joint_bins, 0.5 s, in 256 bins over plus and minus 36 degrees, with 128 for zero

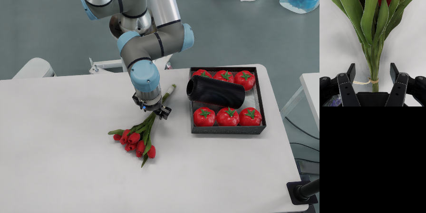R joints 137 -106 -115 -55 96 51, 408 287 45, -14 2 -99, -10 -99 0, 63. Camera 834 496 973, -44 -19 -88, -41 91 1

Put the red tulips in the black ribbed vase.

128 122 124 137 128 128 181
